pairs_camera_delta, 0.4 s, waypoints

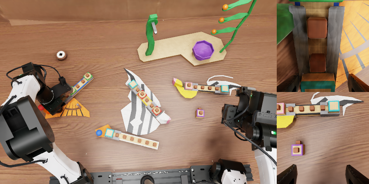R 333 69 732, 7 -16 99, 99 12 -5, 57. L -355 61 893, 0 40 92, 73 63 -27, 58. Camera 888, 0 -34 -94

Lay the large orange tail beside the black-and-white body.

R: position x=+0 y=+0 z=+0 rotation rx=-0.1 ry=-0.2 rz=-0.1 grip=-1 | L: position x=-2 y=-21 z=-43 rotation rx=+0.8 ry=-0.6 rz=+0.3 grip=+1
